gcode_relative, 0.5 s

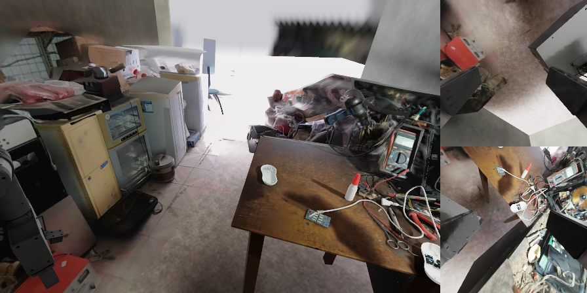R 253 -474 306, 59 3 -81, 48 -81 32, 86. L 435 417 -24, -6 0 -100, -68 -73 4, 86. Base. Head 0 30. Camera 140 -1 494, 87 0 -50, 1 -100 2

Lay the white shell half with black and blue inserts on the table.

M100 (base) 22.2 11.2 1.1
